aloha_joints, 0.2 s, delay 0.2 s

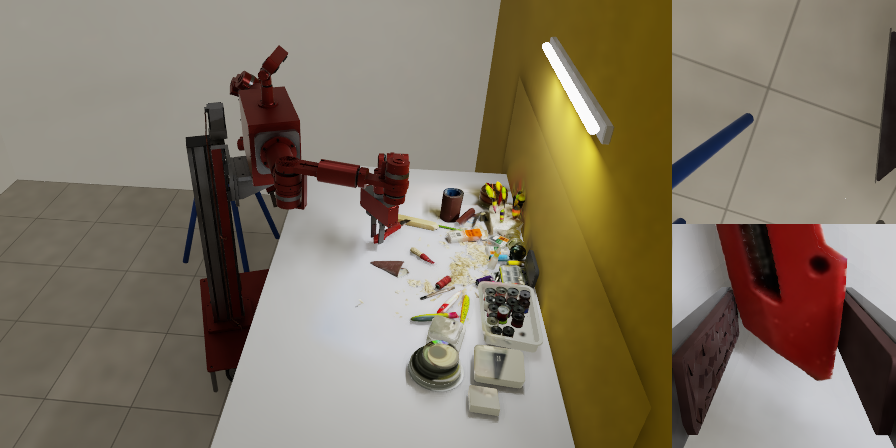R joints -2 60 -5 -102 87 84 54, 371 -282 47, 0 0 -100, 32 -95 0, 37. L joints -52 -18 166 -121 44 55 -114, 103 479 -217, 18 0 -98, 0 -100 0, 94. Torso joints 550. Base. Head -24 39. Camera -167 -1891 1259, 19 80 -56, 97 -23 0
[-0.906, -0.310, 2.889, -2.113, 0.764, 0.954, -1.990, 1.00, -0.039, 1.053, -0.092, -1.788, 1.517, 1.471, 0.951, 0.40, 0.550, 0.000, 0.000, 0.000, -0.419, 0.677]

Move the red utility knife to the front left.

[-0.906, -0.310, 2.889, -2.113, 0.764, 0.954, -1.990, 1.00, -0.069, 1.058, -0.104, -1.782, 1.484, 1.447, 0.951, 0.25, 0.550, 0.000, 0.000, 0.000, -0.419, 0.676]
